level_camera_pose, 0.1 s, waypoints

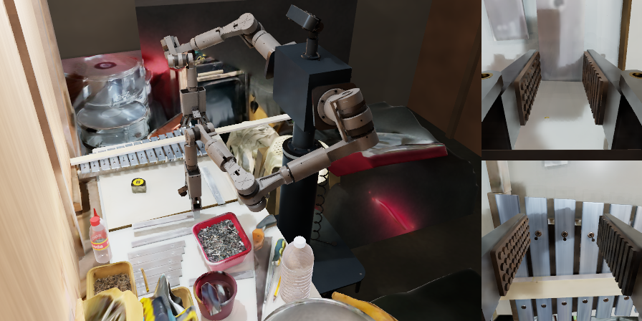R -189 941 1581, 0 100 1, -94 1 -34, 49. L -164 1055 1214, 0 100 0, -28 0 96, 30. Camera 1103, 0 56 83, 100 0 0
R453735645500600501406501466049 L459764553500600500472500596030

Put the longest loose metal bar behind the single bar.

R453735645500600501406501467050 L459761555500600500488500599000
